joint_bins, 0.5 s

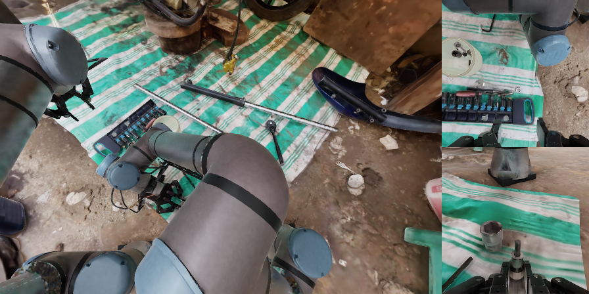R joints 139 -55 96 -80 -98 -6, 184 100 18, -39 -68 -62, -87 50 0, 20. L joints 84 -99 102 -93 -90 -53, 436 350 308, -1 0 -100, -75 66 1, 48. Camera 82 11 766, 41 -11 -91, -11 -99 7

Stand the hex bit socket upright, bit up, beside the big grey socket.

128 129 128 127 128 128 0 128 128 128 128 128 128 140
